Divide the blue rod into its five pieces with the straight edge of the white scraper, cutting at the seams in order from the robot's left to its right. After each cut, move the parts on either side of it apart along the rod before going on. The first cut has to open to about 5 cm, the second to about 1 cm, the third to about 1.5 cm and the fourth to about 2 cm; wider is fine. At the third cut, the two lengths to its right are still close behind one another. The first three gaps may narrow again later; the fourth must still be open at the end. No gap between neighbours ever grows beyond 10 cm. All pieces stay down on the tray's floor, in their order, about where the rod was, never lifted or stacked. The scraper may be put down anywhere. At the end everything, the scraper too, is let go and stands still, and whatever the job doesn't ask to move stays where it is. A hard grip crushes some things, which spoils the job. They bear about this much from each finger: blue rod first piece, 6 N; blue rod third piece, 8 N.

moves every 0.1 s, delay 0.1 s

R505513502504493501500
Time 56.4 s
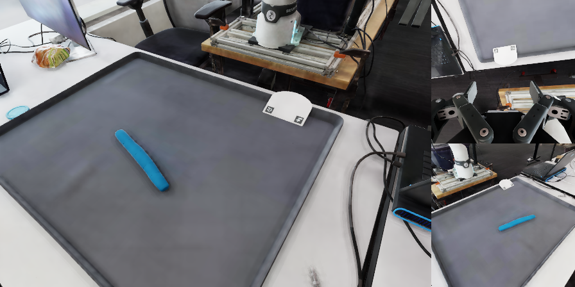C546 R524527386521598495433518572087e560442497

R510526504508487502500
R515538507513481503492
R516545508516478504492
R515547509517477506489
R514545509517477507500
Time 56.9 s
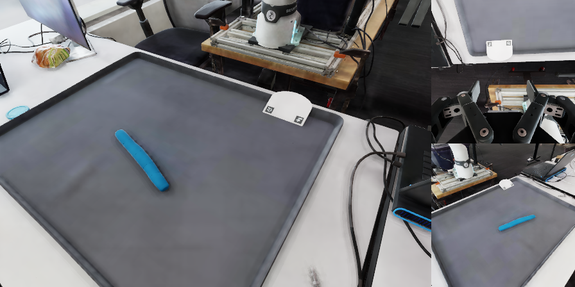C546 R528537388518598509422509562078e558441491

R513543509516478509492
R513541508515478511500
R512540508514479513492
R512540507512480515500
R512540506510482517492
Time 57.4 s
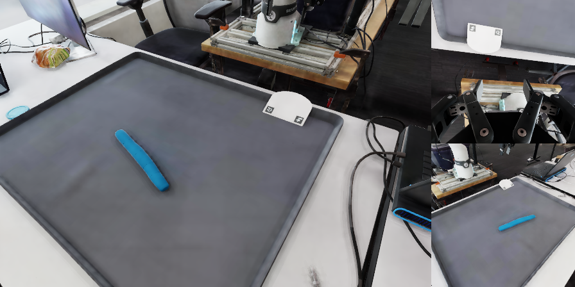C546 R535554392501595532408488538067e554440479

R512541506507482519500
R511540506504482520493
R511539507502482520500
R510537507499482520493
R509535507497482520500
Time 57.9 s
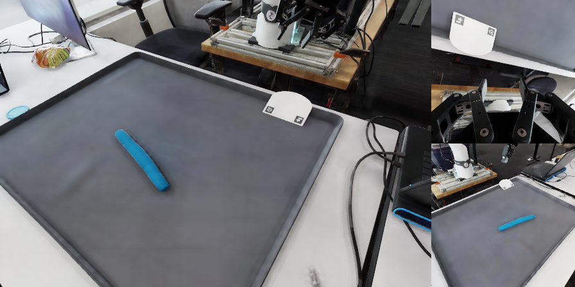C546 R540568394471588537407464513057e553441469

R508532507494482519493
R508531507492482519500
R507529507491481518493
R508527508490480517500
R508525507489480515494
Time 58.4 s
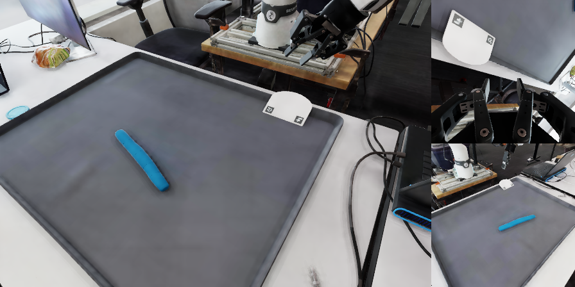C546 R544580396443579522418443494047e555443464

R508524507489480514500
R507523506489479513494
R507522506489479512500
R508522506489478510495
R508521507489478510500
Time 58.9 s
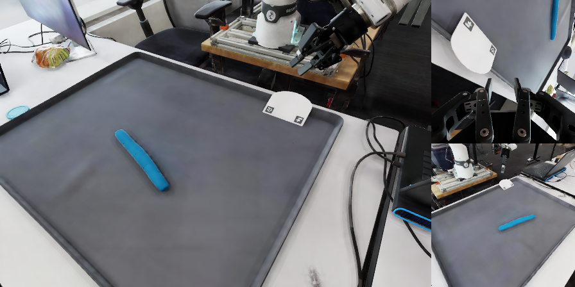C546 R547588398427568495433428481040e557444459

R508519507489477509495
R507517507489477510500
R506516506489477510500
R506515505489477509500
R507515505489476508500
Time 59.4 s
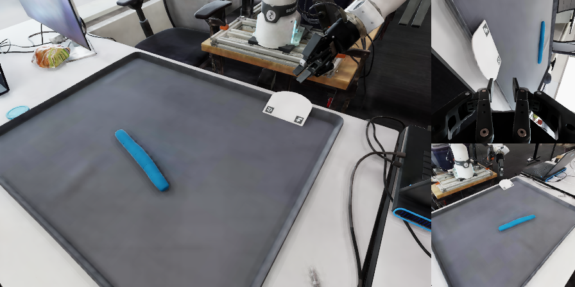C546 R550595400426557466449418473035e558448450

R507515505490476508500
R505511504493483506500
R505510504494484505500
R504508502494485504500
R502507501493484504500
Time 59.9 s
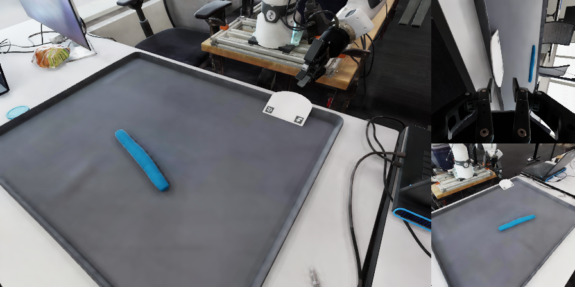C546 R553600401433548443464412469035e561453440

R500505502495488503500
R500506503495488503500
R501505502495488503500
R501506502495486504500
R501505503496487503500
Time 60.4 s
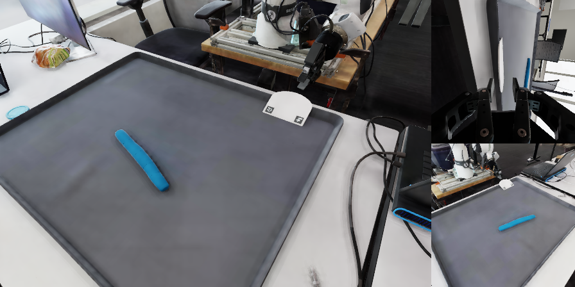C546 R554603402441542431473409468035e564458434

R500504503496491502500
R499501502497495500500
R498499500497497500500
R498497498498498500500
R498496498497498500500
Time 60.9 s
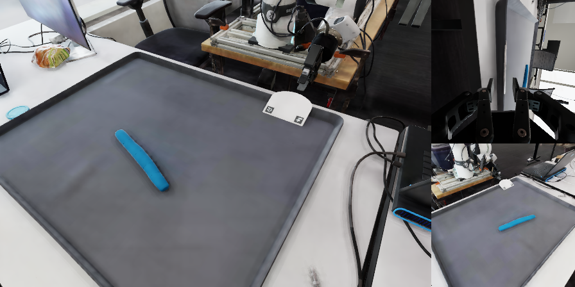C546 R555605403445539426478408467035e566462430

R498497499
R498498500
hold
hold
hold
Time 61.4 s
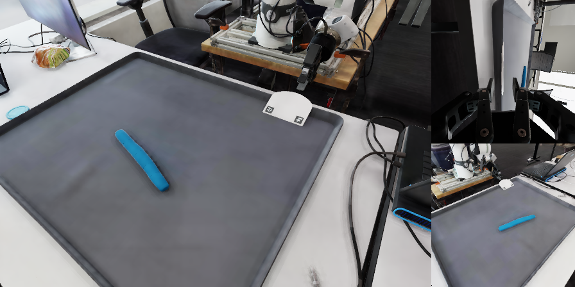C546 R554604403447538424479407469035e567463429

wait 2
R499505498
R497510497
R494514493
R493516489
R495513490
